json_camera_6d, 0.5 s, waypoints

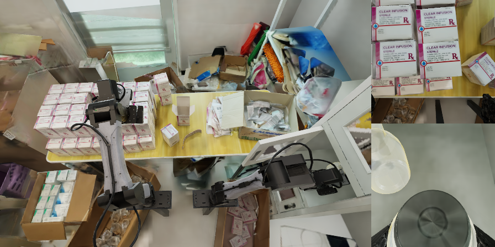R 677 282 892, 81 22 54, 11 85 -52, 57. L -228 -32 761, 0 0 100, 100 -1 0, 94. Camera 960, -2 -50 -87
{"right": {"position": [0.677, 0.282, 0.892], "rotation": [0.577, -0.478, -0.662, 0.111, 0.849, -0.516], "gripper": 0.057}, "left": {"position": [-0.228, -0.032, 0.761], "rotation": [-0.014, -1.000, 0.004, 1.000, -0.014, 0.003], "gripper": 0.094}}

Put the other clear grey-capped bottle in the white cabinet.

{"right": {"position": [0.678, 0.297, 0.913], "rotation": [0.579, -0.461, -0.673, 0.112, 0.862, -0.494], "gripper": 0.050}, "left": {"position": [-0.228, -0.032, 0.761], "rotation": [-0.014, -1.000, 0.003, 1.000, -0.014, 0.003], "gripper": 0.094}}
